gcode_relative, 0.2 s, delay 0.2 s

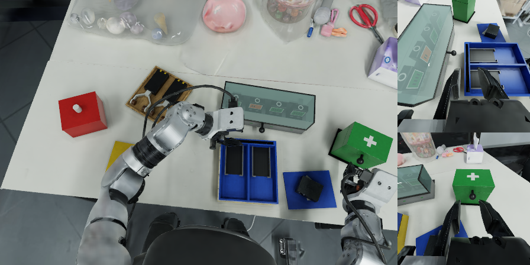R 278 -332 92, 87 -25 -43, -28 -96 -1, 32. L 320 -51 80, 7 -78 -62, -100 -9 0, 30. Camera 94 17 692, 34 5 -94, 15 -99 0

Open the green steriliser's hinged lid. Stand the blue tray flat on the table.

T1 G91 G1 X0.1 Y-0.4 Z-0.9 A-0.1 B0.0 C0.0 S32.0
T2 G91 G1 X0.4 Y0.3 Z-0.3 A-0.1 B-0.1 C0.1 S30.1
